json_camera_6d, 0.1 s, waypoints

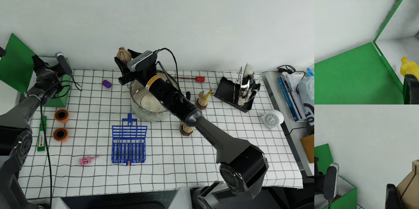R -108 -157 654, -70 -65 31, 71 -58 39, 47. L -463 -145 809, -55 -35 76, 25 80 54, 13. Camera 864, 16 -45 -88
{"right": {"position": [-0.108, -0.157, 0.654], "rotation": [0.069, -0.490, -0.869, 0.714, -0.584, 0.386], "gripper": 0.047}, "left": {"position": [-0.463, -0.145, 0.809], "rotation": [0.799, -0.485, 0.355, 0.246, 0.804, 0.542], "gripper": 0.013}}

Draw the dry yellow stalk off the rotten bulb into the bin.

{"right": {"position": [-0.096, -0.162, 0.644], "rotation": [0.224, -0.664, -0.713, 0.729, -0.371, 0.575], "gripper": 0.001}, "left": {"position": [-0.482, -0.143, 0.825], "rotation": [0.787, -0.493, 0.371, 0.247, 0.803, 0.542], "gripper": 0.000}}
